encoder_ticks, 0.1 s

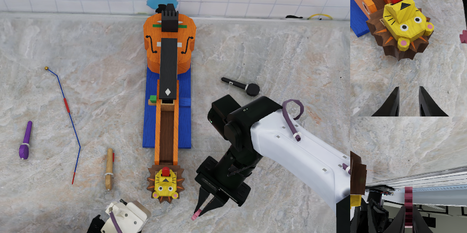R joints 32 106 76 -73 -43 61, 186 -57 103, -49 48 -73, -61 -79 -11, 7. L joints -71 57 21 -4 -25 -19, 164 64 91, 64 -50 -58, -62 -79 -1, 19. Camera 1 8 841, 47 -2 -88, 1 -100 2
2412,3251,2907,1220,1563,2746,7,1245,2697,2282,2007,1759,1828,19

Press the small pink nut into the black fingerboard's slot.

2386,3233,3004,1122,1645,2485,0,1245,2697,2282,2007,1759,1828,19
